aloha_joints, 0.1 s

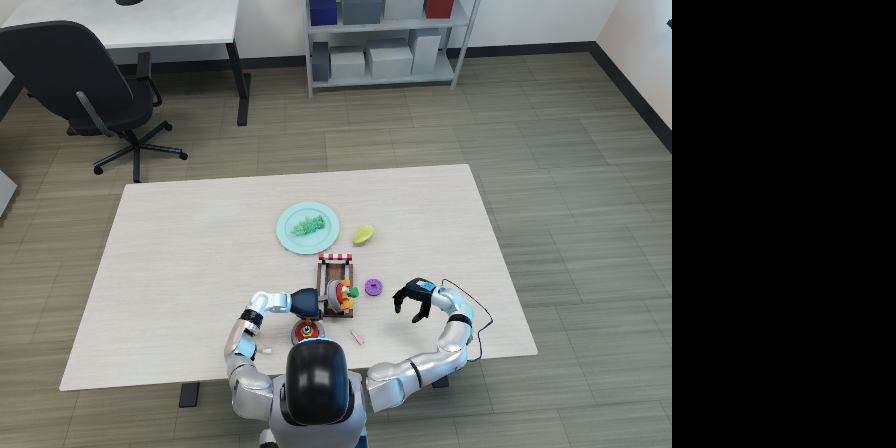R joints -55 -83 75 44 35 -67 28, 228 -258 150, -64 52 -57, 64 77 -1, 41, tips -56 57 113, -53 105 120, -62 49 36. L joints -53 28 -31 30 69 -64 7, 273 35 80, 10 -3 -99, -26 -97 1, 10, tips 0 73 121, 0 91 127, 42 42 54. Camera -154 -32 1215, 56 -3 -83, -7 -100 -1
[-0.930, 0.481, -0.539, 0.521, 1.212, -1.123, 0.118, 0.10, 0.000, 0.073, 0.121, 0.000, 0.091, 0.127, 0.042, 0.042, 0.054, -0.952, -1.456, 1.305, 0.776, 0.603, -1.171, 0.489, 0.41, -0.056, 0.057, 0.113, -0.053, 0.105, 0.120, -0.062, 0.049, 0.036]

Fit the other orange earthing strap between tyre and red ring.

[-0.930, 0.481, -0.542, 0.529, 1.229, -1.119, 0.138, 0.00, 0.000, 0.073, 0.121, 0.000, 0.091, 0.127, 0.042, 0.042, 0.054, -0.952, -1.456, 1.305, 0.776, 0.603, -1.171, 0.489, 0.47, -0.056, 0.057, 0.113, -0.053, 0.104, 0.120, -0.062, 0.049, 0.036]
